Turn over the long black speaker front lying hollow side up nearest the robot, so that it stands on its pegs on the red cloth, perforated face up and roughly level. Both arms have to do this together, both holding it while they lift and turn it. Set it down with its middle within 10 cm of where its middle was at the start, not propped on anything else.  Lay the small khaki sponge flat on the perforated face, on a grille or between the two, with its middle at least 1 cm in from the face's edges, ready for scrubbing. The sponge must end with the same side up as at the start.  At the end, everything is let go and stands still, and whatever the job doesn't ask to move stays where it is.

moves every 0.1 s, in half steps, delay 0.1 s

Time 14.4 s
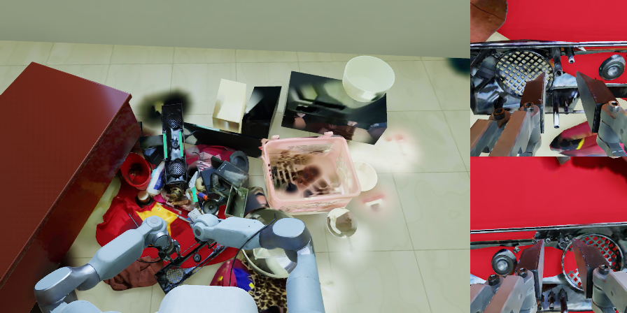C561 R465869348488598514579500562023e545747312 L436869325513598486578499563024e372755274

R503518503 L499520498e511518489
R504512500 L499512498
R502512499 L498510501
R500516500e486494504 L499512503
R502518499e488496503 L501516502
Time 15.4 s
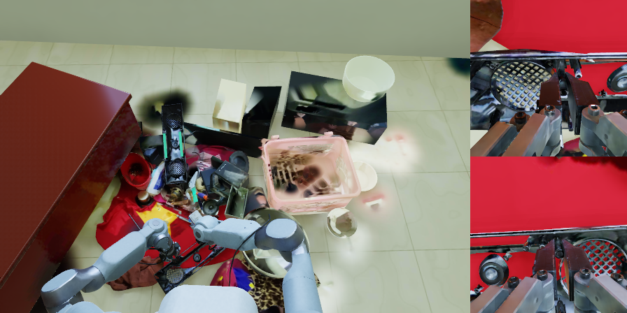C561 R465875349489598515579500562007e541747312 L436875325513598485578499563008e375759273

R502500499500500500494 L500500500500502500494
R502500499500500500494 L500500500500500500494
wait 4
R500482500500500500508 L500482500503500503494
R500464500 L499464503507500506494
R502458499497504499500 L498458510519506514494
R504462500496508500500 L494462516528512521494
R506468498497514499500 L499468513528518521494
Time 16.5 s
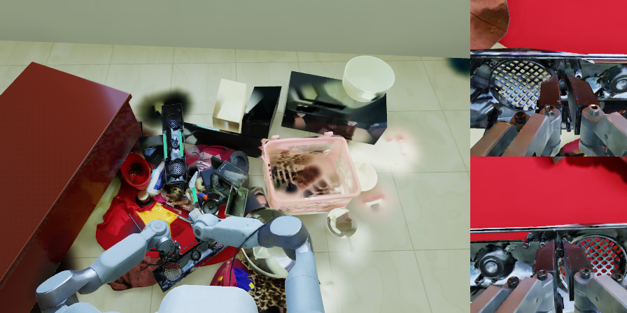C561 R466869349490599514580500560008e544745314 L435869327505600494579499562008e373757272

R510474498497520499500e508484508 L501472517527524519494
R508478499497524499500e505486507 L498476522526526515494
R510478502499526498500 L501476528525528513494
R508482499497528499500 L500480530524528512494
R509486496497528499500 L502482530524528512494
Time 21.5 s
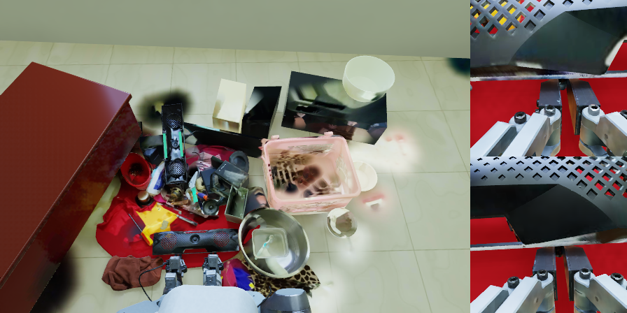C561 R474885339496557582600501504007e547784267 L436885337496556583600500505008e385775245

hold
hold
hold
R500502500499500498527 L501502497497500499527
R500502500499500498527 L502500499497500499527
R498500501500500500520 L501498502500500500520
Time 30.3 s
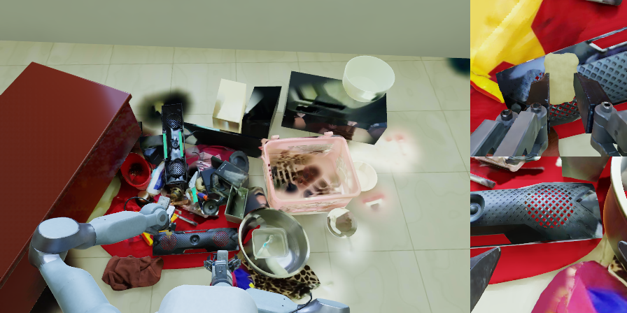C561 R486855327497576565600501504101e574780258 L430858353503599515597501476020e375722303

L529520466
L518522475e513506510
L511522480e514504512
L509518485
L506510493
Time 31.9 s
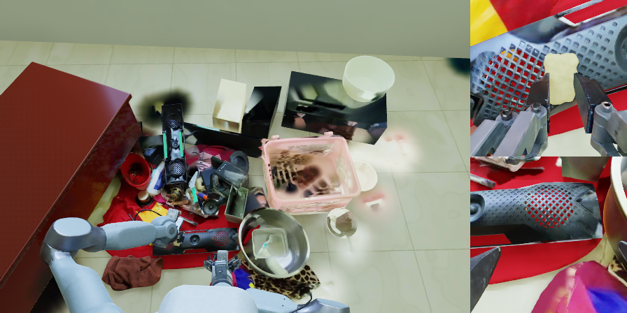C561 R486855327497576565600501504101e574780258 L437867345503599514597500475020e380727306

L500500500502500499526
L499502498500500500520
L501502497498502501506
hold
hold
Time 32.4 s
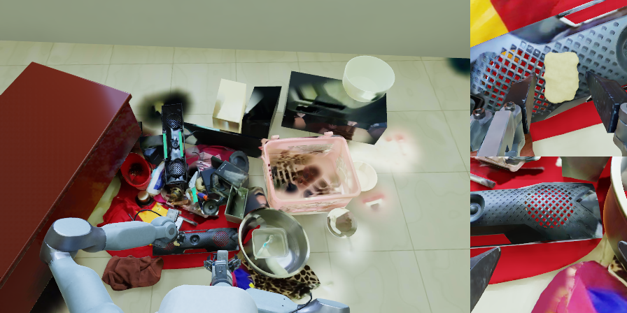C561 R486855327497576565600501504101e574780258 L437868345504599514597500475045e379727305

hold
L497466499
L496434500
L496416500502500499540
L496416495501500497540
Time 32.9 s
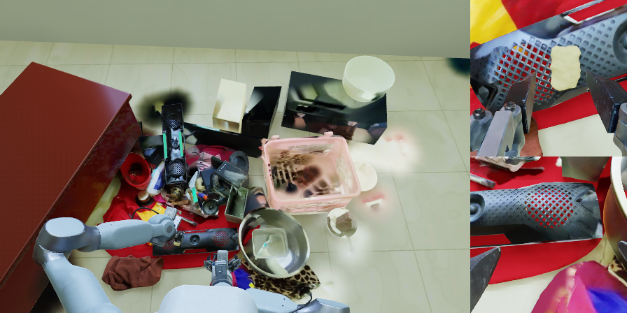C561 R486855327497576565600501504101e574780258 L435860345503599514597501475050e376723304

L488420488501500497540
L480420489501500497528
L492452490499500498516
L501482497500500500507
L505498496
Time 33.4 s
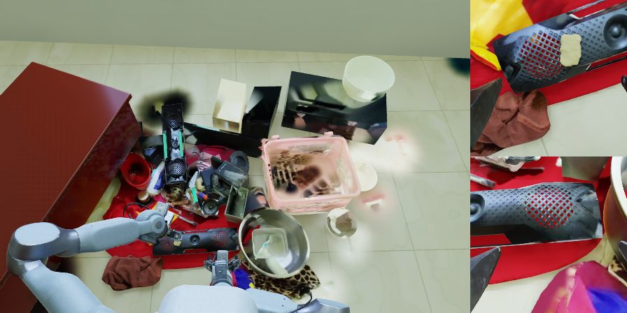C561 R486855327497576565600501504101e574780258 L431844343503599515597500475101e367713297

hold
hold
hold
hold
hold
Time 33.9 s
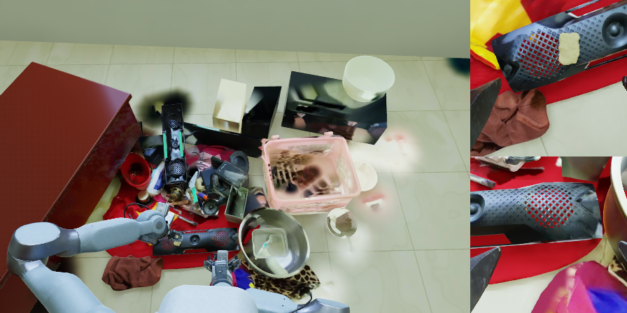C561 R486855327497576565600501504101e574780258 L431844343503599514597500475101e367713297

hold
hold
hold
hold
hold
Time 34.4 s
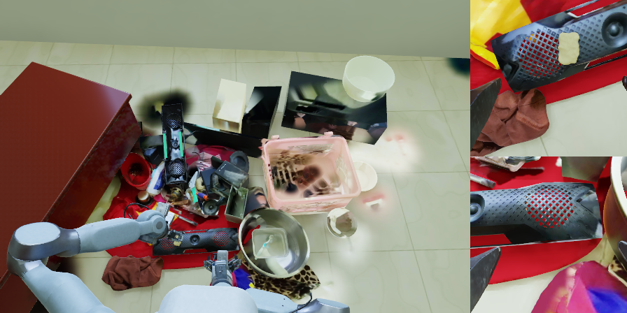C561 R486855327497576565600501504101e574780258 L432844343503599514597500475101e367713297

hold
hold
hold
hold
hold
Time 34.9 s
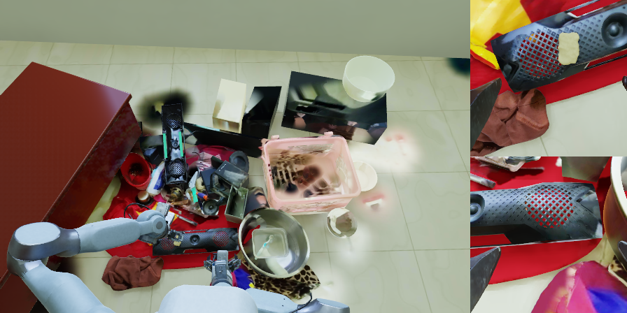C561 R486855327497576565600501504101e574780258 L432844343503599514597500475101e367713297

done
